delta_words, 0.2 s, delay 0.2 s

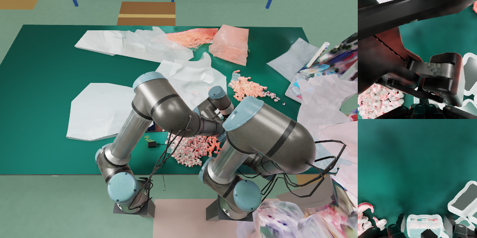R 370 1064 514, 12 91 41, -96 0 28, 63. L 368 1043 527, 57 78 -26, -77 61 17, 0. Camera 1078, 1 87 49, 100 -2 0

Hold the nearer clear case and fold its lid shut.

R right 0 close 1 L down 4 open 1
